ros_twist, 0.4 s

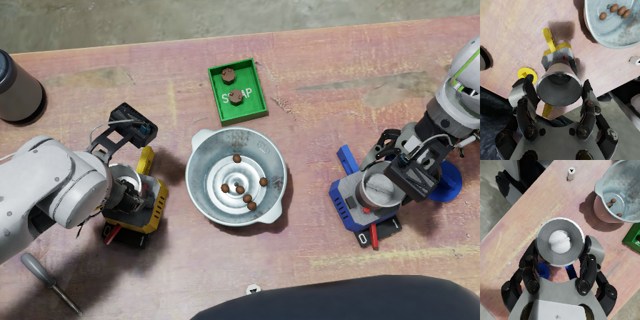R 337 -223 157, -47 52 -71, 75 67 0, 82. L 371 206 163, 14 -11 -98, -67 -74 -1, 83. Camera 194 27 1082, 22 -2 -98, -9 -100 0

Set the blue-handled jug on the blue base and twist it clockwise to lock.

right_twist: {linear: {x: 0.001, y: 0.001, z: -0.026}, angular: {x: 0.00, y: -0.01, z: 0.00}}
right_gripper: {position: 0.041}
left_twist: {linear: {x: -0.001, y: 0.000, z: -0.029}, angular: {x: 0.00, y: 0.00, z: 0.00}}
left_gripper: {position: 0.043}
